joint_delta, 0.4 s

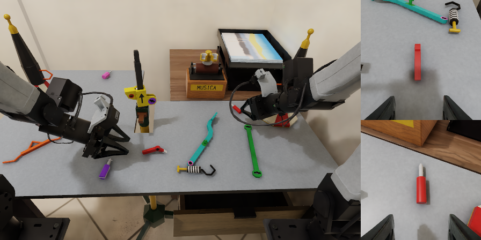R joints 0 94 34 16 -20 -18, 381 -252 44, 68 35 -65, 45 -89 -1, 49. L joints -12 91 25 2 55 58, 222 121 36, 8 -85 -51, -100 -10 1, 43. Camera -166 -14 465, 75 -2 -66, -1 -100 3

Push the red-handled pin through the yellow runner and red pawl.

R511540513530509508500 L468529494571485456501
